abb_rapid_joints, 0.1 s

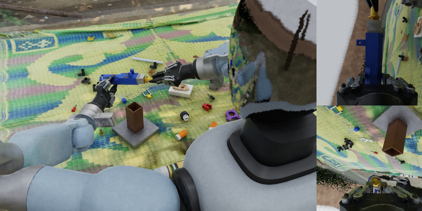R joints 64 50 -109 108 -90 -6 -2, 576 17 251, 55 71 -44, -83 49 -25, 15. L joints -32 -32 91 -98 -7 1 -32, 651 137 225, 83 -56 -3, -13 -14 -98, 36. Camera -243 272 883, 71 -24 -66, -32 -95 0
T_ROB_R: MoveAbsJ [63.8,50.0,-108.6,108.2,-89.8,-5.6,-1.6], vmax, fine, tool0;
T_ROB_R: g_MoveTo 14.8;
T_ROB_L: MoveAbsJ [-31.5,-31.7,91.0,-98.2,-7.5,1.0,-32.1], vmax, fine, tool0;
T_ROB_L: g_MoveTo 35.9;

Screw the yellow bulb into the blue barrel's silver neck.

T_ROB_R: MoveAbsJ [61.3,47.9,-105.2,105.9,-83.0,-3.4,4.0], vmax, fine, tool0;
T_ROB_R: g_MoveTo 0.0;
T_ROB_L: MoveAbsJ [-31.6,-31.7,91.0,-98.2,-7.3,0.8,-32.1], vmax, fine, tool0;
T_ROB_L: g_MoveTo 0.0;
